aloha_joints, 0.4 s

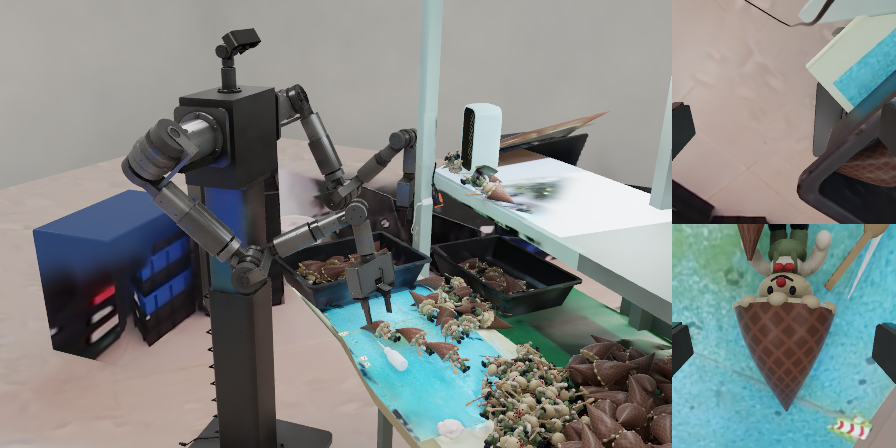R joints 133 -103 -103 -72 -10 104 37, 513 -152 69, 25 -9 -96, -38 -93 -1, 80. L joints -115 -88 105 -110 -12 134 -21, 448 417 146, -2 0 -100, -1 -100 0, 80. Camera 938 -1679 910, -32 88 -34, 94 34 0
[-2.012, -1.532, 1.833, -1.922, -0.216, 2.344, -0.364, 1.00, 2.319, -1.799, -1.804, -1.256, -0.182, 1.816, 0.646, 1.00]

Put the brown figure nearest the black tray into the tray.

[-2.012, -1.532, 1.833, -1.922, -0.216, 2.344, -0.364, 1.00, 2.326, -1.765, -1.844, -1.194, -0.132, 1.758, 0.682, 0.99]
